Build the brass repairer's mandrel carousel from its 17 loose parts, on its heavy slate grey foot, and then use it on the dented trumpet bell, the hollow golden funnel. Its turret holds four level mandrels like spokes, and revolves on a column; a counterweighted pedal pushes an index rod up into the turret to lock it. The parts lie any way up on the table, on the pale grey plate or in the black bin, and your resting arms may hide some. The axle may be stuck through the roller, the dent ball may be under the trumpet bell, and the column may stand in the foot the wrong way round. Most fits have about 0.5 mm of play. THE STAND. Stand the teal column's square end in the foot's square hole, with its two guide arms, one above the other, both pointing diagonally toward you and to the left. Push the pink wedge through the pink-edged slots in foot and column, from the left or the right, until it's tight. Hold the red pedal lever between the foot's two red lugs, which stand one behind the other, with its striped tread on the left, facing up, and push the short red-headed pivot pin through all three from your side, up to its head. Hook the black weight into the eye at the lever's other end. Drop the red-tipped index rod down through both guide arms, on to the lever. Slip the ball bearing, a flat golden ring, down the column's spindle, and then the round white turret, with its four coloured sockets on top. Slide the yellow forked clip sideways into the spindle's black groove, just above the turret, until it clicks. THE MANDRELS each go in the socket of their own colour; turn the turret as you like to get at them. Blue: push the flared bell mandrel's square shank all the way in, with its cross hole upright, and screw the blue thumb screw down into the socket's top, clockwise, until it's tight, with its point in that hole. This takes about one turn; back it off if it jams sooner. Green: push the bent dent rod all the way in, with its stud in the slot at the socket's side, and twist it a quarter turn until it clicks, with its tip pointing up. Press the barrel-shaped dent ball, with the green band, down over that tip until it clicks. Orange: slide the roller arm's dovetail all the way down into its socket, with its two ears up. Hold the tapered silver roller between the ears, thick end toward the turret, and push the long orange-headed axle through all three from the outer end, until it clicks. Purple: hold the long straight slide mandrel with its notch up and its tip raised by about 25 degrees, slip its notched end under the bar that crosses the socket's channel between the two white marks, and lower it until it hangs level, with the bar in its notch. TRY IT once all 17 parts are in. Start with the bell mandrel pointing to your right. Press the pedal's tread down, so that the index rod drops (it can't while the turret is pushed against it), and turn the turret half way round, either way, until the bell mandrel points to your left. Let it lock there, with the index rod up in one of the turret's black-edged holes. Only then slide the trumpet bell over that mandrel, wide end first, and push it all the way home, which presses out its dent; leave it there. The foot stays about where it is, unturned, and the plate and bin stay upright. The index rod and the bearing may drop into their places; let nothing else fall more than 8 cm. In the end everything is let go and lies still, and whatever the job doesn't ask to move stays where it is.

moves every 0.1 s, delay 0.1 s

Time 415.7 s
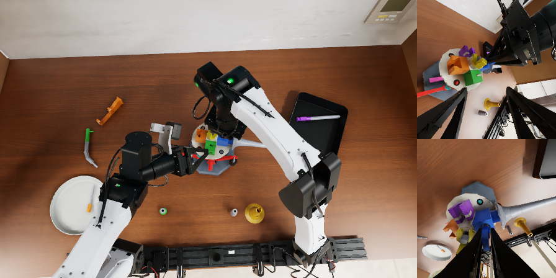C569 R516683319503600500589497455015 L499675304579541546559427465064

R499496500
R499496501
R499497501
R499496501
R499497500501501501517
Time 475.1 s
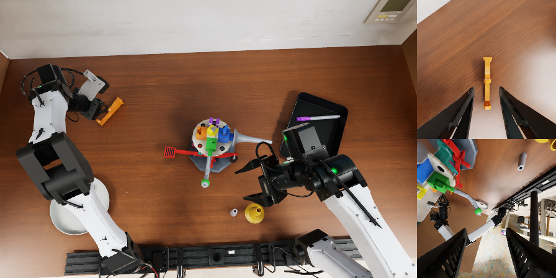C569 R522671280427568496532528410064 L413710356527587541583500445041

L506506508502503499500
L505506506501503499500
L505506506501503499500
L505506506501503499500
L505506506
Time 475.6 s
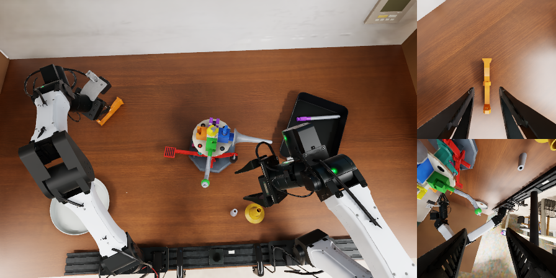C569 R522671280427568496532528410064 L414711357528587541583500444041

L503503505
L501500503
L500499502
hold
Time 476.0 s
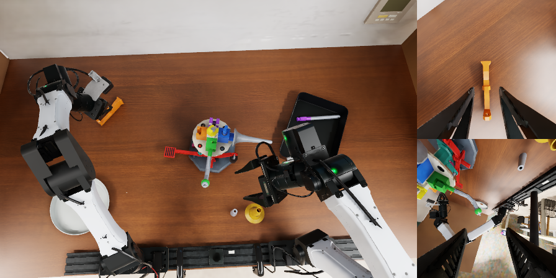C569 R522671280427568496532528410064 L415713358529587541581500442041

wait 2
L503509505500499499500
L506516508
L508519507500499498500
L508519505
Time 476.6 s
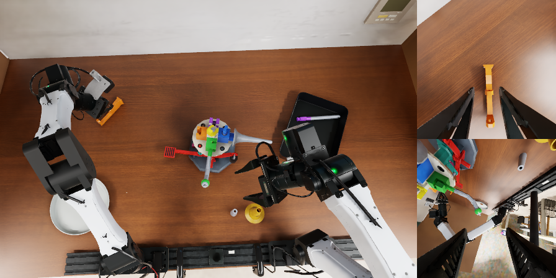C569 R522671280427568496532528410064 L415715361529586543581502441041

L507517502498498497500
L506518499497498497500
L506518498497498497500
L505514497497498498500
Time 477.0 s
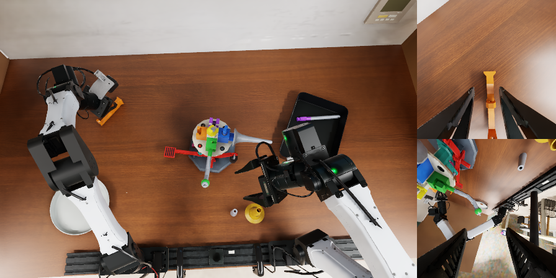C569 R522671280427568496532528410064 L416718364529585544581503441041

L505514496496498498500
L506515496496498498500
L505516497497498498500
L504515497497498498500
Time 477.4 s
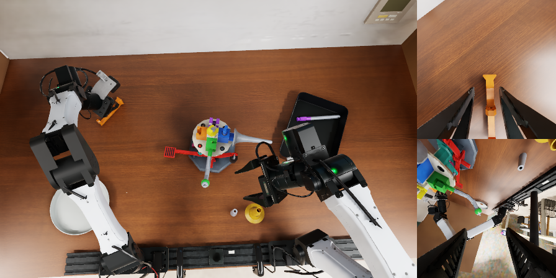C569 R522671280427568496532528410064 L417720365530585544581503441041

L504513495496498498500
L503512493496498498500
L503510494496498498500
L502508494497498498500
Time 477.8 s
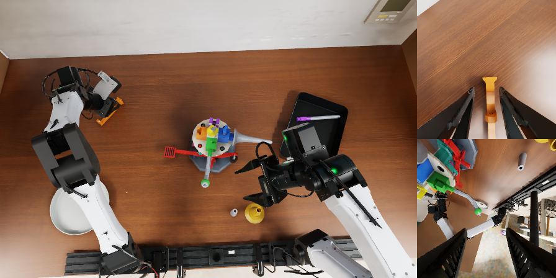C569 R522671280427568496532528410064 L418722366530585544581502441041

L502508494497498498500
L502508494497498498500
L502508494497498499500
L502507495497499499500
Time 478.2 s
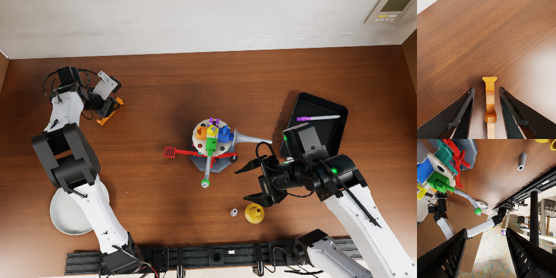C569 R522671280427568496532528410064 L418722366530585544581501442041

L501505496
L501503498
L500501498
L500501498
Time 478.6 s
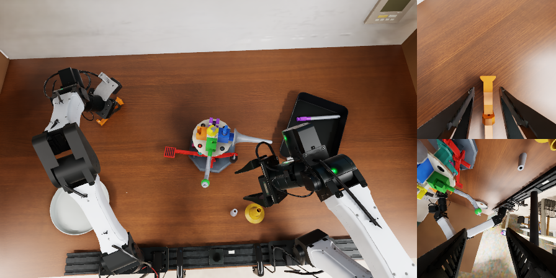C569 R522671280427568496532528410064 L418723365530585543582500443041

L500501498
hold
L500501499500500500460
L500500499500500500460
L499500500500500500483
L500500500500500500486
